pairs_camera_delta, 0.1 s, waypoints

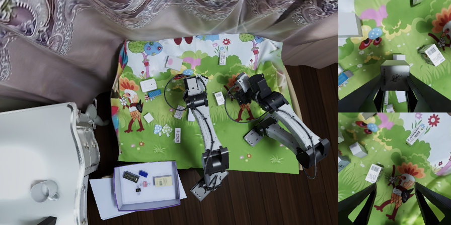R 347 -115 1173, -32 -29 90, 75 -66 5, 81. L 134 -96 1190, 15 -23 96, 94 34 -6, 35. Camera 1288, 0 -8 -100

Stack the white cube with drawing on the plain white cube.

R: position x=+26 y=+2 z=-4 rotation rx=+0.0 ry=+0.0 rz=+2.0 grip=+1 | L: position x=+18 y=-3 z=+14 rotation rx=+0.0 ry=-1.0 rz=-0.8 grip=-5
